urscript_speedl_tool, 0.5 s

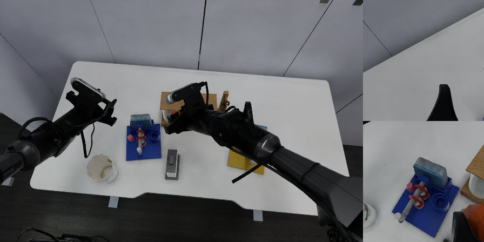R -14 570 284, -50 73 47, 81 20 55, 35. L -227 580 348, 26 53 81, 85 27 -45, 48. Camera 858, 0 91 42, 100 0 0

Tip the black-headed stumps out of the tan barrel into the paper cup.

speedl(in_tool([0.030, 0.012, -0.080, 0.00, 0.15, 0.18]), a=5) # right
rq_move(255) # right
speedl(in_tool([0.112, 0.183, -0.035, -0.59, 0.52, 0.36]), a=5) # left
rq_move(125) # left
